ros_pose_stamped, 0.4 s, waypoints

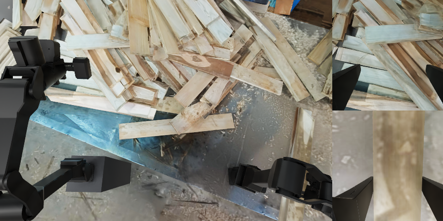R -36 -522 41, 26 -10 -96, -31 -95 2, 57. L 353 311 265, 74 1 -67, 0 -100 -1, 86. Camera 10 -15 818, 31 0 -95, 2 -100 1
right_pose: {position: {x: -0.0357, y: -0.5223, z: 0.0407}, orientation: {x: 0.978, y: -0.154, z: 0.135, w: 0.029}}
right_gripper: {position: 0.0569}
left_pose: {position: {x: 0.3534, y: 0.3106, z: 0.2648}, orientation: {x: -0.913, y: 0.004, z: -0.407, w: 0.006}}
left_gripper: {position: 0.0860}

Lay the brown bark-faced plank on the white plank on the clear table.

right_pose: {position: {x: -0.0355, y: -0.5221, z: 0.0331}, orientation: {x: 0.978, y: -0.158, z: 0.133, w: 0.034}}
right_gripper: {position: 0.0431}
left_pose: {position: {x: 0.3535, y: 0.3108, z: 0.2648}, orientation: {x: -0.913, y: 0.003, z: -0.408, w: 0.006}}
